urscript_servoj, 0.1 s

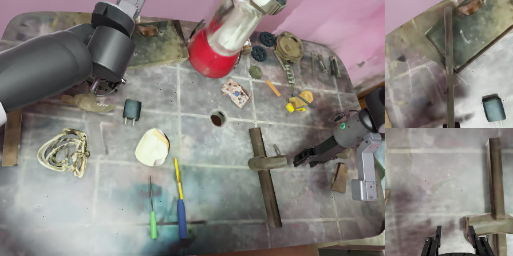R joints 101 78 -127 -107 -24 -54 62, 272 -361 80, -16 -1 -99, 9 100 -3, 43. L joints -71 41 89 -94 -127 53 58, 467 161 86, 23 0 -97, -39 -92 -10, 12. Camera 150 200 703, 31 -36 -88, -12 -93 34
servoj([1.7560, 1.3652, -2.2132, -1.8677, -0.4275, -0.9373, 1.0786]) # right
rq_move(99) # right
servoj([-1.2418, 0.7123, 1.5510, -1.6366, -2.2225, 0.9195, 1.0114]) # left
rq_move(211) # left

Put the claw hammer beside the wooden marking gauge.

servoj([1.7703, 1.4195, -2.2008, -1.7292, -0.4557, -0.9860, 1.0425]) # right
rq_move(63) # right
servoj([-1.2581, 0.6824, 1.5629, -1.6771, -2.0080, 1.1107, 0.8408]) # left
rq_move(255) # left
